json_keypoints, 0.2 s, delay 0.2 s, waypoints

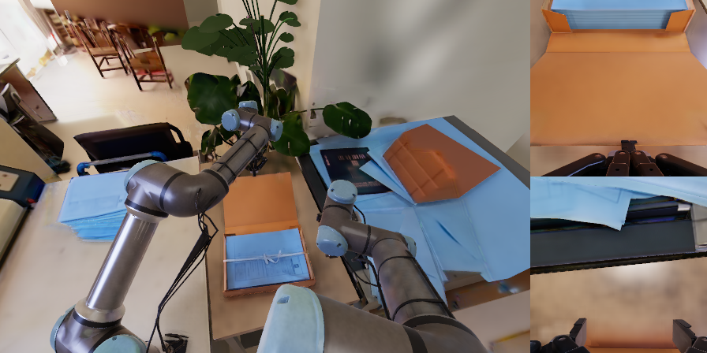R 347 -274 75, 0 0 -100, -100 -10 0, 88. L 682 -17 87, -45 -4 -89, -8 100 0, 0. Camera -54 -67 898, 67 0 -74, -2 -100 -2
{"right": {"points": [347.3, -273.9, 195.1, 400.6, -268.7, 75.0, 293.6, -279.3, 75.2]}, "left": {"points": [736.7, -12.8, 193.6, 681.4, -7.2, 86.7, 683.1, -27.2, 86.7]}}

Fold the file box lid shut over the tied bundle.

{"right": {"points": [347.1, -274.4, 195.0, 400.6, -269.3, 75.0, 293.5, -279.7, 75.0]}, "left": {"points": [700.4, -14.1, 225.0, 630.6, -10.6, 127.0, 632.4, -30.5, 127.0]}}
